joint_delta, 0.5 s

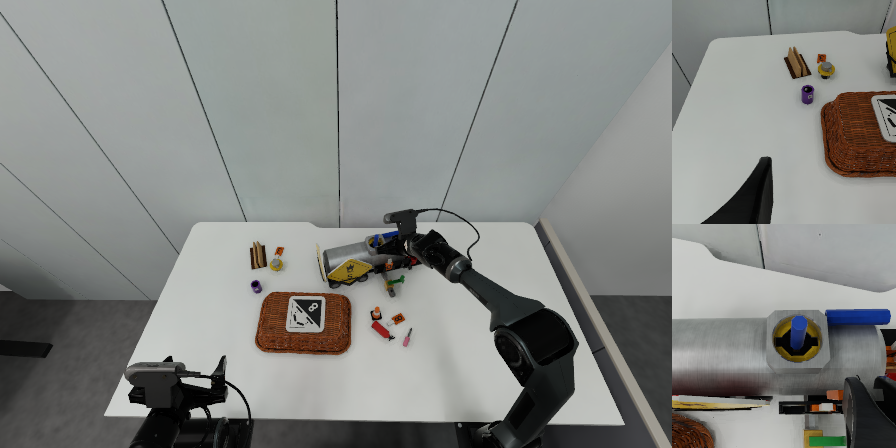R joints 24 104 -79 -22 29 24, 464 -131 230, 63 18 -75, 26 -97 -1, 9. L joints 1 1 -31 0 63 1, 110 316 311, 86 4 -52, 2 -100 -5, 100. Camera -60 24 955, 63 2 -77, 1 -100 -2

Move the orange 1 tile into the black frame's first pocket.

R553577493435511606491
